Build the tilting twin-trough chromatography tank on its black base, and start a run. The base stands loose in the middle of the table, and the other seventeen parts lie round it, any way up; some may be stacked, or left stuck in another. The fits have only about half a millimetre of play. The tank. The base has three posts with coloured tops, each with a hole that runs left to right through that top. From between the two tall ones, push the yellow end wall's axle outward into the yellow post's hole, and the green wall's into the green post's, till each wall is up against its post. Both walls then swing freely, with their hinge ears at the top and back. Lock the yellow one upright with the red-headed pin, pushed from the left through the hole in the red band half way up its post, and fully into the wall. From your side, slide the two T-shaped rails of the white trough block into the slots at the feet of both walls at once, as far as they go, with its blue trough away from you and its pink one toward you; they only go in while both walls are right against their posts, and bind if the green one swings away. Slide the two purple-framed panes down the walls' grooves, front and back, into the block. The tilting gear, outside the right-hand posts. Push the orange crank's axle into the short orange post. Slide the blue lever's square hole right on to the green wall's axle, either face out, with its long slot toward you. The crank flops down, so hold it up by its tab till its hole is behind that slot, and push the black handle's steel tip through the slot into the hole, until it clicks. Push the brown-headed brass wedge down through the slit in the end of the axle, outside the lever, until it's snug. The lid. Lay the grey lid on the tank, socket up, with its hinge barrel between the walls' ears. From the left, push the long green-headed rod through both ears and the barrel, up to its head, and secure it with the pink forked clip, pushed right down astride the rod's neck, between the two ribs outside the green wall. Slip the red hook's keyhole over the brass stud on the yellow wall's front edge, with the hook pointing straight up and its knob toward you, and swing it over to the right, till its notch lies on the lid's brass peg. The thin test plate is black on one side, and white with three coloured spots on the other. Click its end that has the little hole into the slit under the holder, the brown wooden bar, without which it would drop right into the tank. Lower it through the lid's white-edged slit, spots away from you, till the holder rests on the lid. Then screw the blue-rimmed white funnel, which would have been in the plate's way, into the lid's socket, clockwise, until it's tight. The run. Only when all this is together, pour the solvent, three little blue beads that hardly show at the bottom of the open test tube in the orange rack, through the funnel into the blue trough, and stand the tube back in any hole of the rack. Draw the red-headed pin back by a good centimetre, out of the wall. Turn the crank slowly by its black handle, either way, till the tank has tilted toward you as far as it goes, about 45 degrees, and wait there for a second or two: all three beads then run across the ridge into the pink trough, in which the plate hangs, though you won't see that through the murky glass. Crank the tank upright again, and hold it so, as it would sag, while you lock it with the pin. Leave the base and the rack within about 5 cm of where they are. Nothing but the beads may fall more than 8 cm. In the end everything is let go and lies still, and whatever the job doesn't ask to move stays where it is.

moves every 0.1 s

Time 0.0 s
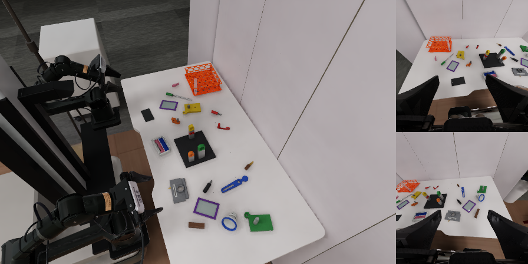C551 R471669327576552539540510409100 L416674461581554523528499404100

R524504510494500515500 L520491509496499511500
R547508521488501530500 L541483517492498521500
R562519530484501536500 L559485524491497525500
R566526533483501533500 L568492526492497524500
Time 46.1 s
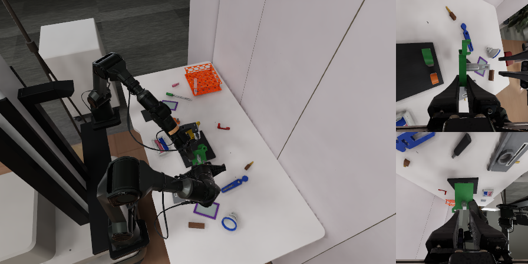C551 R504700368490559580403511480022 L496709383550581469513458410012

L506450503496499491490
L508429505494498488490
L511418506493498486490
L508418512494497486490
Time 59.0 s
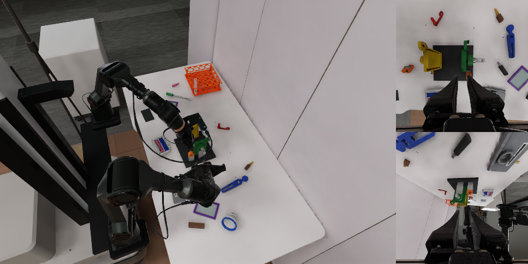C551 R504700368490559580403511480022 L494706402529594519540506409019

hold
hold
hold
hold
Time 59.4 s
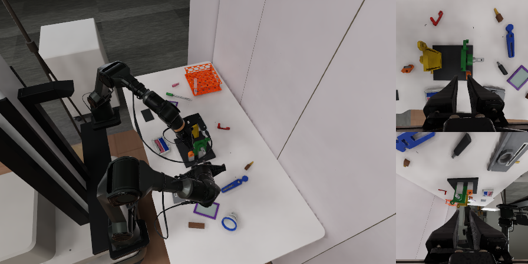C551 R504700368490559580403511480022 L494705402529594519540506409019

L490510505502517506540
L480520509503533512540
L469527514503545515540
L467529515501549514527
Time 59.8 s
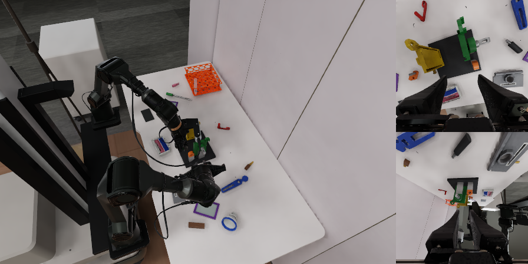C551 R504700368490559580403511480022 L487710404522596515512512402065

L463527516500551512514
L462526516498552510500
L458524517497552507500
L456524518495552505500
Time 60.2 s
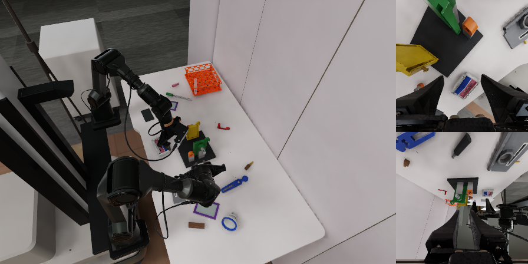C551 R504700368490559580403511480022 L472720412511599502448508415079

L453523521495552502500
L451523522494553500500
L469515515496535499500
L487507507497518498500
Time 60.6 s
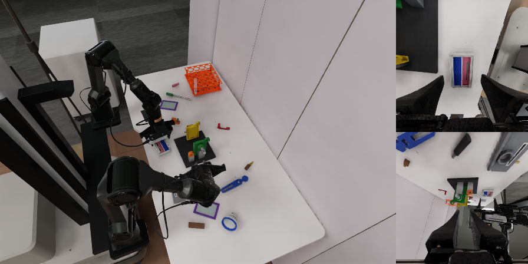C551 R504700368490559580403511480022 L457726418506600492413501451079

L500501502498504498500
L502500501
hold
hold
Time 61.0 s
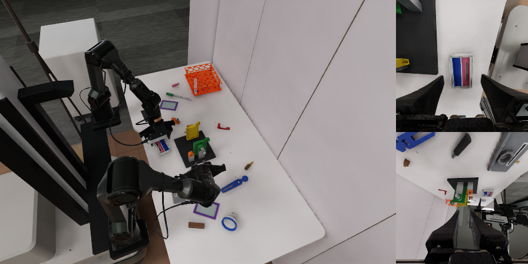C551 R504700368490559580403511480022 L457726418507599491412502453079

hold
hold
hold
hold
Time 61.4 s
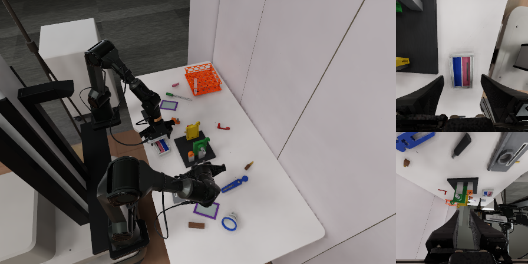C551 R504700368490559580403511480022 L457726418507599490412502453079

hold
L501508498
L502514497
L502518497500499499500
L501519498
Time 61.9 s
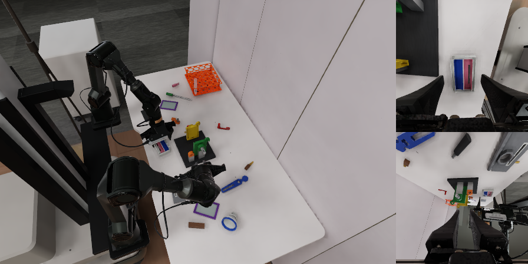C551 R504700368490559580403511480022 L458728418509599490412503452079

L500518498
L499513498
L498512498
L498512498
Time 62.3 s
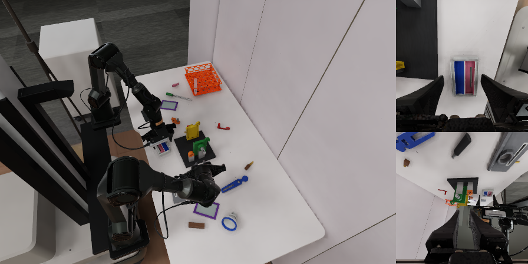C551 R504700368490559580403511480022 L459732418510599490413504452079

L498513498
L498514497
L497512498
L497509498
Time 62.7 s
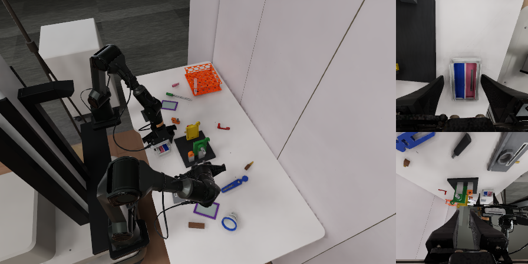C551 R504700368490559580403511480022 L460734417510599490413504451079

L497506499
L497505499
L497505499
L497505499
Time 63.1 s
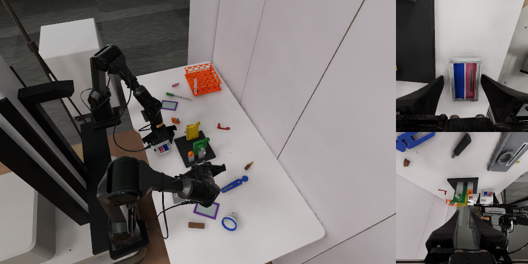C551 R504700368490559580403511480022 L459735417510599490413503451079

L497504499
L498502499
hold
hold
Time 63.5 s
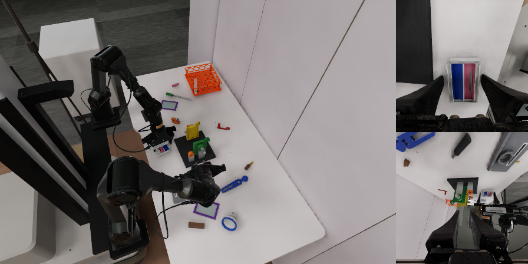C551 R504700368490559580403511480022 L459736417509599490412503452079

L500501500500500500460
L500500500500500500460
L500500500500500500460
L500500500500500500460
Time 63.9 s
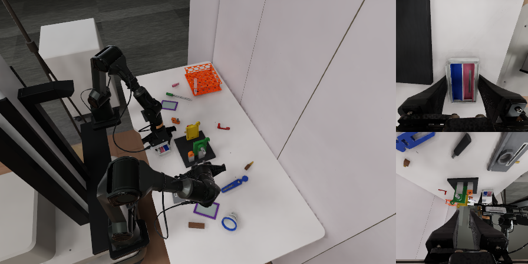C551 R504700368490559580403511480022 L459736417509599490412503452060

L500500500500500500460
L500500500500500500460
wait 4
R509513521498494503505 L500489499
R518525541495488506505 L500477498
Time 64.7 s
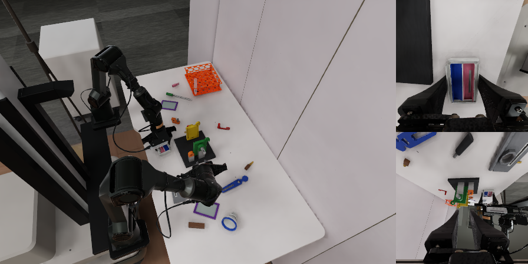C551 R506701371487559579403510477025 L459735417509599490413503452060

R519538556493484508500 L505464481494498497490
R514545561492484508500 L512453464488496493490
R506534541494489505500 L515452463492504491490
R501520520496495503500 L514454470498512492490
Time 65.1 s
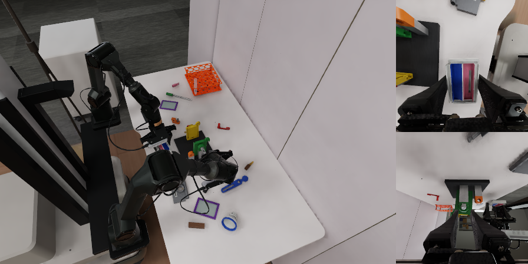C551 R510712387470563572408501461026 L461724408514597482412504453060

R499508506498498501500 L512465500510521499490
R501504502 L510474527520526506490
R501504501 L529494518512515506490
R500504501 L547511500501501505490
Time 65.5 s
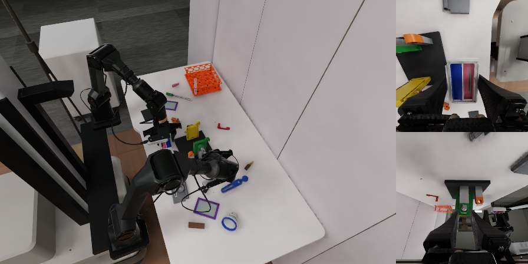C551 R511713388470563571408501460026 L467718410507599493404505473060

R500504500 L558531492496491501490
R500502500 L559541494496488499490
L540529499498491499490
L523512501499495498490
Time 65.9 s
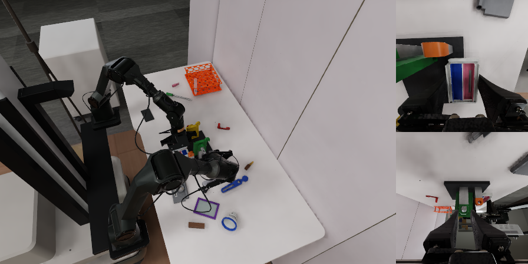C551 R511714387469563571408500460026 L482731409506599491407502464060

L511498501499497498490
L507493499499498498490
L507493499
L506493499
